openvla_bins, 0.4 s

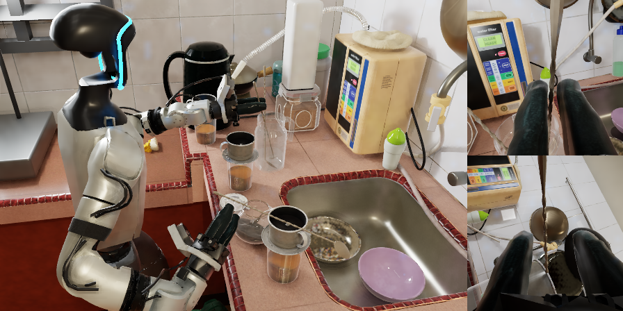R -4 115 767, 50 -79 34, -24 -51 -83, 31. L 72 -133 1021, 99 -12 -7, 3 66 -75, 7. Camera 738, 0 -85 -53

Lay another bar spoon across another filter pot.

121 135 121 128 128 127 127 125 122 130 122 131 124 0
